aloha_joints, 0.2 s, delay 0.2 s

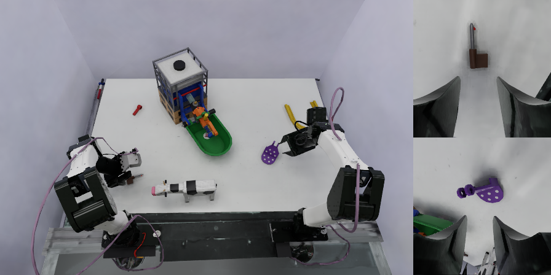R joints -6 85 58 -44 -8 64, 309 -287 107, 35 10 -93, -87 -34 -36, 34. L joints 25 85 49 -60 29 100, 215 356 54, 14 -47 -87, -95 -30 1, 49. Camera -169 60 981, 52 -3 -86, -3 -100 2
[0.434, 1.477, 0.859, -1.045, 0.499, 1.743, 0.53, -0.108, 1.487, 1.010, -0.766, -0.136, 1.118, 0.37]

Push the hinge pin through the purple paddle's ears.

[0.434, 1.477, 0.859, -1.045, 0.499, 1.743, 0.54, -0.220, 1.642, 1.130, -0.949, -0.316, 1.292, 0.27]
